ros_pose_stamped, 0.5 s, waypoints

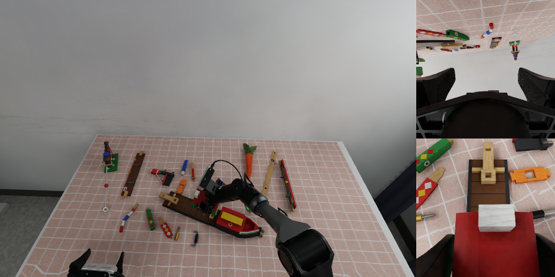R 391 4 114, 24 59 -77, 93 -35 2, 66. L 177 300 130, 93 1 -36, 3 99 11, 100. Camera -43 -37 890, 70 2 -71, 3 -100 0
right_pose: {position: {x: 0.3909, y: 0.0040, z: 0.1140}, orientation: {x: -0.772, y: -0.537, z: -0.285, w: 0.186}}
right_gripper: {position: 0.0660}
left_pose: {position: {x: 0.1767, y: 0.2996, z: 0.1301}, orientation: {x: 0.045, y: 0.822, z: 0.035, w: 0.566}}
left_gripper: {position: 0.0998}

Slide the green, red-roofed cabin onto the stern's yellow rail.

right_pose: {position: {x: 0.3864, y: -0.0041, z: 0.0712}, orientation: {x: -0.777, y: -0.531, z: -0.281, w: 0.188}}
right_gripper: {position: 0.0248}
left_pose: {position: {x: 0.1767, y: 0.2996, z: 0.1302}, orientation: {x: 0.045, y: 0.822, z: 0.035, w: 0.566}}
